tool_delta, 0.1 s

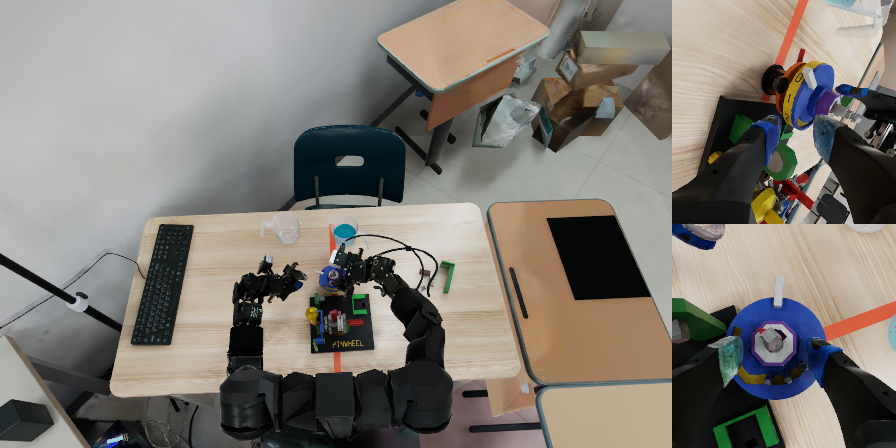R -23 1143 478, -67 71 22, 31 0 95, 47. L -116 1132 458, 66 65 38, 52 -76 39, 24. Camera 1242, -1 87 50, 100 2 0

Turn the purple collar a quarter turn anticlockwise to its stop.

R500500500500500500501 L485490483498495525504
